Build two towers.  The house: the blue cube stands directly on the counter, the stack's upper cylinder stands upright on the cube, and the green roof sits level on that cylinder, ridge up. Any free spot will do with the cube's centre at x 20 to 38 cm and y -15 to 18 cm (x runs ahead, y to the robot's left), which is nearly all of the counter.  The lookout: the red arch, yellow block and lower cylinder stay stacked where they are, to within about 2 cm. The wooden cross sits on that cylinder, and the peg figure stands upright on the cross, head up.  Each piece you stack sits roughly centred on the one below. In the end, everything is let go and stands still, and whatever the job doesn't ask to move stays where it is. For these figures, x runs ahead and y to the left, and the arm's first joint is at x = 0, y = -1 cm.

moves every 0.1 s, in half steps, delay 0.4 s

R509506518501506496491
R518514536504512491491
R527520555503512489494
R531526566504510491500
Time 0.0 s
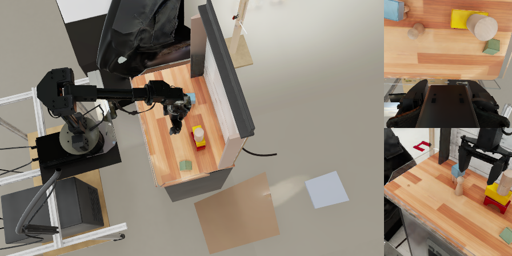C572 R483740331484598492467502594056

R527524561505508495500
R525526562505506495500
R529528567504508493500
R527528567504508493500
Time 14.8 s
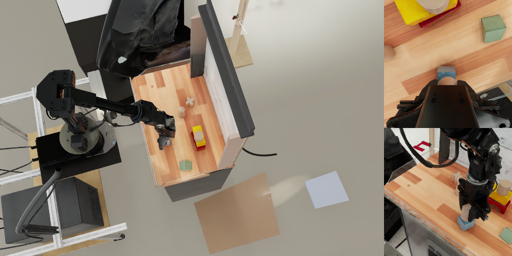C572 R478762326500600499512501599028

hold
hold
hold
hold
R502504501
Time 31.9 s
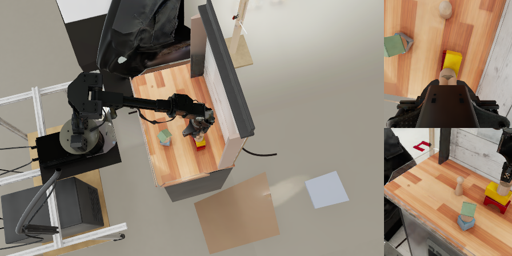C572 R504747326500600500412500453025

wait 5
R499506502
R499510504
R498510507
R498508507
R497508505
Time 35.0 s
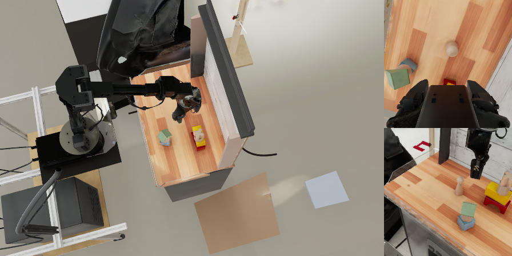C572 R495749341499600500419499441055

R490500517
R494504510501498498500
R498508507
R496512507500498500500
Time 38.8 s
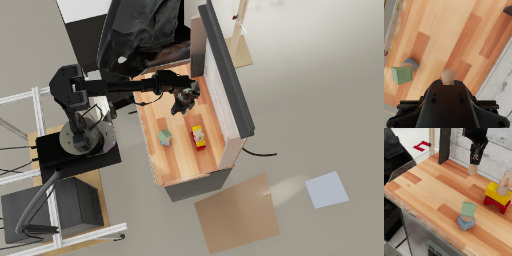C572 R496739340498600501425499434019

R514488467
R514492467
R514494467
R512494474
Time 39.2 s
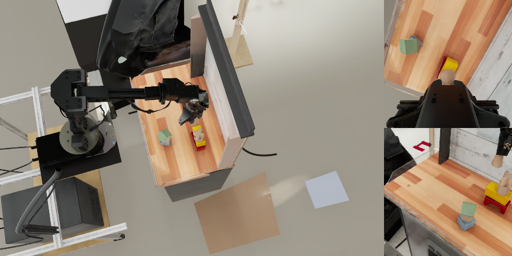C572 R500732332501600502424502435019

R507500479
R505506486
R503510489
R501512489
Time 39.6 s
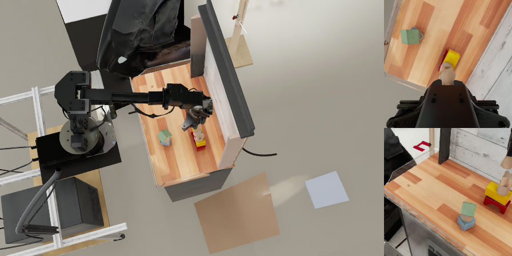C572 R503731327501600502424502435019

R501514489
R499510490
R499502490
R499498490
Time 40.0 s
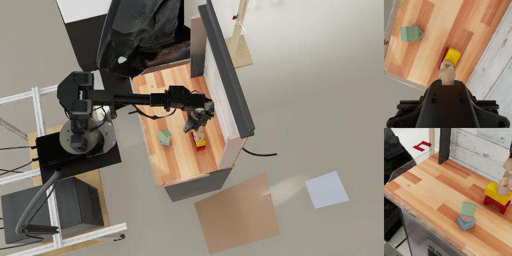C572 R504733327501600502424502435019

R499498490
R499500490
R500498492
R500498492
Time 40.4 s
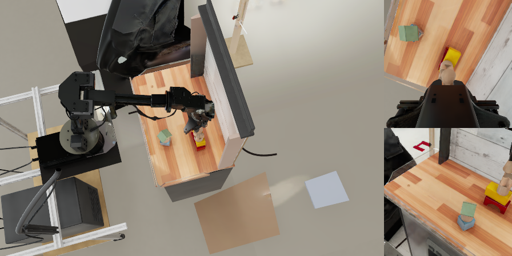C572 R504734326500600502424501435019

R501498496
hold
hold
hold
hold
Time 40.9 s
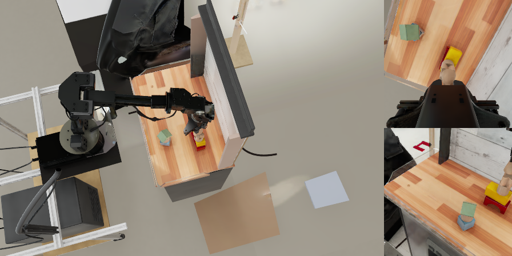C572 R504734325500600501424501435019

R499504498
R500508500
R499510498
R501510498
R500508500
R500510500
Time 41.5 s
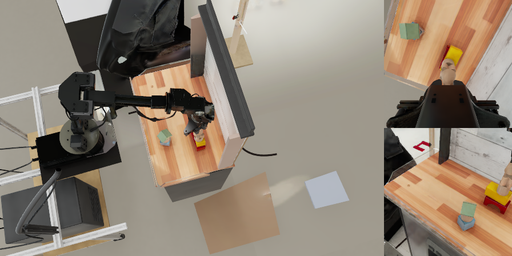C572 R504735325501600501424501435019

R500506500499500502514
R500506500499500502514
R500502500501502502511
hold
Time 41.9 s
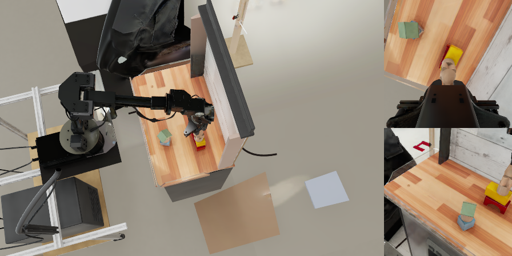C572 R504736325502600501424502435019

hold
hold
hold
R498482501500500500524
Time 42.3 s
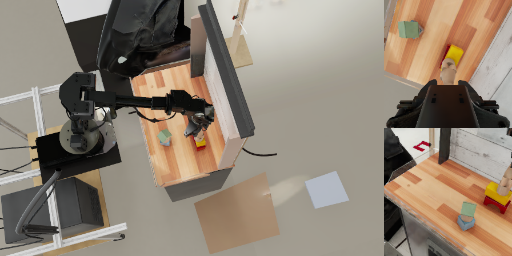C572 R504736325501600501424501435032

R499462502500500500524
R501440502499500498514
R502426501
R502434501
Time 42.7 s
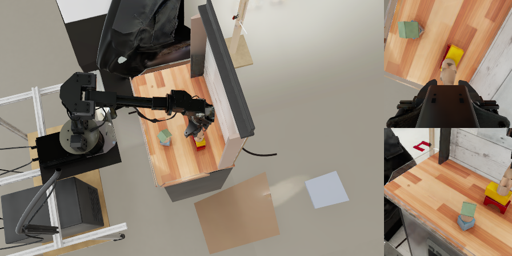C572 R504736325500600501424500435042

R502448499
R500470500
R500486500
R500492500
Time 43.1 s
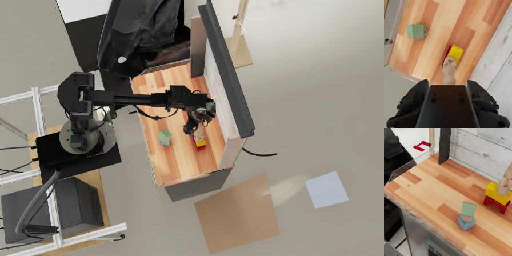C572 R504725325499600501424500435055

R498492501
R498492501
R500492500
R500494500
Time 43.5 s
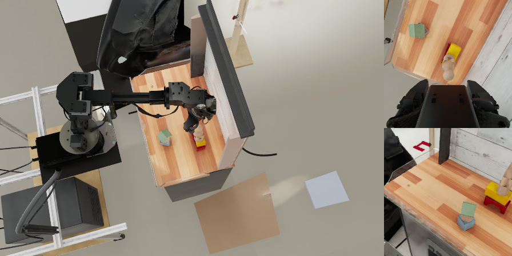C572 R504723325500600501424500435055

R500496500
hold
hold
hold
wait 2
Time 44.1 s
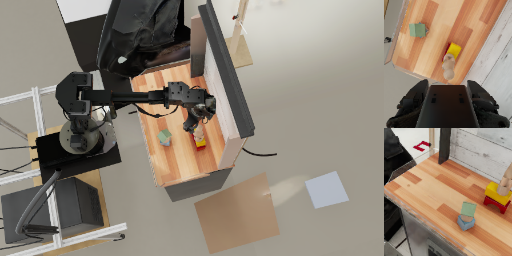C572 R504722325500600501424500435055

hold
hold
hold
hold
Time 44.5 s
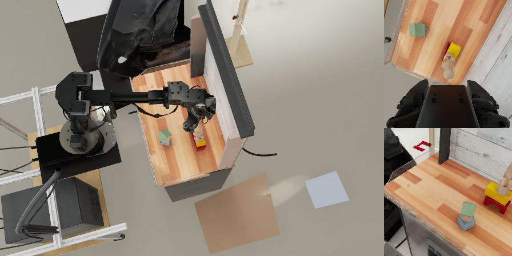C572 R504722325500600501424500435055

hold
hold
hold
hold
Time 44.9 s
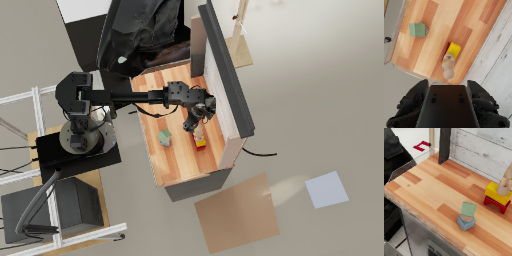C572 R504722325500600501424500435055

hold
hold
hold
hold
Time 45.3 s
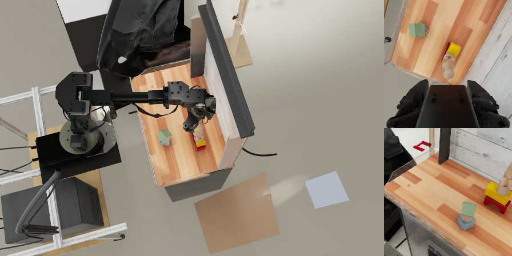C572 R504722325500600501424500435055

done
